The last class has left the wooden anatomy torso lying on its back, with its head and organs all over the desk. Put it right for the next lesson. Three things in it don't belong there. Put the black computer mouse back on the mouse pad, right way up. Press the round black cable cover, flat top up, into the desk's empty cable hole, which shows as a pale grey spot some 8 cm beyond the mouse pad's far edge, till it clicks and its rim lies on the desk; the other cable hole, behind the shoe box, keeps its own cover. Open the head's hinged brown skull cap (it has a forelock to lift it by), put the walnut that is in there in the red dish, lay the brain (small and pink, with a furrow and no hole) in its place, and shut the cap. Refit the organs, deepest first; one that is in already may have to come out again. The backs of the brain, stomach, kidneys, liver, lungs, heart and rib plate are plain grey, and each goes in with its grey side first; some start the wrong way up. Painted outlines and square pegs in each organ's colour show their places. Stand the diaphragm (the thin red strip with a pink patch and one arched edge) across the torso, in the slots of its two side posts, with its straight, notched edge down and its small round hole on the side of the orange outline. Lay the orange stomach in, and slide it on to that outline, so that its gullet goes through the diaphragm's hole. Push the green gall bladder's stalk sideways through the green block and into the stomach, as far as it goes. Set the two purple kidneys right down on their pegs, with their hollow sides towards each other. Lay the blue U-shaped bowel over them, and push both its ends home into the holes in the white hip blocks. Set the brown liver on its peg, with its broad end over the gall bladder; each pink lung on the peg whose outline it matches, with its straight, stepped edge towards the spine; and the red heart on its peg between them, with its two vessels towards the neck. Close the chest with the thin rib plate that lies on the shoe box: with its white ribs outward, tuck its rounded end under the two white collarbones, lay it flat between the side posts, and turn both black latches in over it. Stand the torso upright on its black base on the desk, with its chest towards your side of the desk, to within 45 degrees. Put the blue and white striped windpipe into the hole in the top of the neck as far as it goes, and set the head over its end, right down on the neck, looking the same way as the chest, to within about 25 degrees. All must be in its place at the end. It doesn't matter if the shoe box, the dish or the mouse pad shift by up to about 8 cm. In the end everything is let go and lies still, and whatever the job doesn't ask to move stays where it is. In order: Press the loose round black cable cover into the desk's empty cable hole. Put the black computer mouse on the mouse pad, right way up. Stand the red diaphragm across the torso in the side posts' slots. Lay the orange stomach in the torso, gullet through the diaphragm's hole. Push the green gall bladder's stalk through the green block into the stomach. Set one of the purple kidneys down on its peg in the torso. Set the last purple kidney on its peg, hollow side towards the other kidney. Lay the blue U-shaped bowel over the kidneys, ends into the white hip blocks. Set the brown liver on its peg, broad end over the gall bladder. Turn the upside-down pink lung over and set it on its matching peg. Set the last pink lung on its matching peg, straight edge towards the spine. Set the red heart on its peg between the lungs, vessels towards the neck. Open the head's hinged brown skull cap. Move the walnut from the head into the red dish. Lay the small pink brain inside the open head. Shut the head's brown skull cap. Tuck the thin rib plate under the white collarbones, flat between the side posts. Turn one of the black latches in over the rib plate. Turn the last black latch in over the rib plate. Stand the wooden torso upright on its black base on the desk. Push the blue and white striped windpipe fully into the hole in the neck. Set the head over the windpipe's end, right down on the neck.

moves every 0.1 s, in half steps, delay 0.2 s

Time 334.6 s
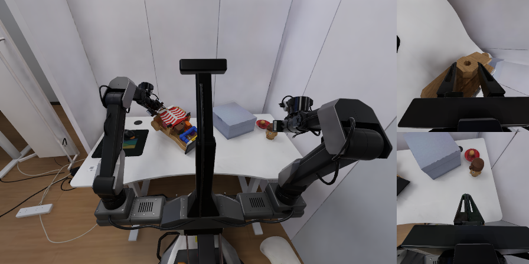C537 R598616408506565576600501492000 L449634475535571561565435539042

L581450511516532512490
L582454508516532512490
L582454500516534512490
L582454497518536511490
L583454489519536510490
